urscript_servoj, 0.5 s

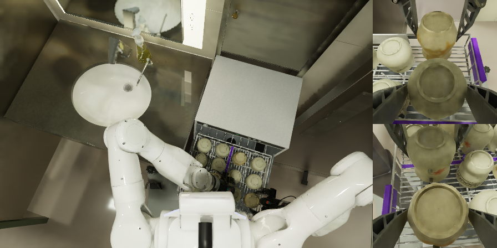R joints 43 -50 -144 -137 30 -39 -28, 109 -243 -44, 22 56 -80, 93 -36 0, 64. L joints -15 -79 46 -128 -81 6 9, 137 -150 -43, -17 -63 -76, -96 27 0, 66. Camera 80 46 1135, 31 2 -95, 3 -100 -1
servoj([0.7513, -0.8797, -2.5074, -2.3826, 0.5195, -0.6881, -0.4974]) # right
rq_move(63) # right
servoj([-0.2567, -1.3809, 0.8064, -2.2355, -1.4223, 0.1086, 0.1545]) # left
rq_move(58) # left

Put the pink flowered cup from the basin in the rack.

servoj([0.6135, -0.6835, -2.3406, -2.2363, 0.5465, -0.6032, -0.4475]) # right
rq_move(95) # right
servoj([-0.1237, -1.4469, 0.8844, -2.1081, -1.3462, 0.0704, 0.1769]) # left
rq_move(91) # left
